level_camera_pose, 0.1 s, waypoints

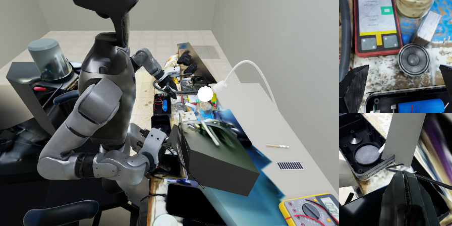R -16 495 354, 44 51 74, 85 1 -52, 0. L 35 505 676, 64 76 -12, -7 -11 -99, 76. Camera 577, 0 68 73, 100 -1 0
R496624339544551574585501448000 L509626419564576488493489401076

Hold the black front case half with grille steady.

R495625342542552574587501450000 L509627417563577488494490401076
